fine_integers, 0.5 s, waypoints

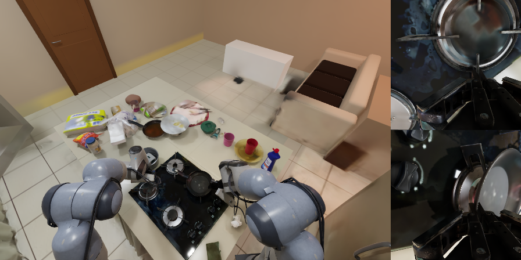R 434 -135 67, 27 58 -77, 33 70 64, 7. L 528 284 45, 1 0 -100, -5 100 0, 4. Camera -42 -4 1139, 68 -4 -73, -6 -100 0
43425,-13494,6664,6139,27525,9977,660,52789,28373,4533,-808,31354,36,416

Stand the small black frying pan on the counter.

43431,-13682,9500,6152,27502,10013,0,52829,28373,7292,-811,31324,22,0
